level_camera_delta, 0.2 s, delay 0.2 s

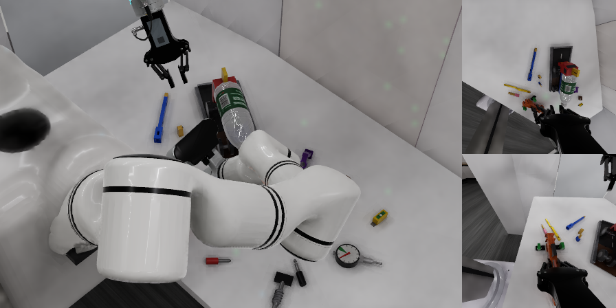R -100 983 755, -49 78 40, 61 -1 79, 19. L -103 830 917, 32 86 -40, 94 -27 19, 14. Camera 1012, 0 75 66, 100 0 0

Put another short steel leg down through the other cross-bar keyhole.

R498501499499501501481 L500500500500500500501
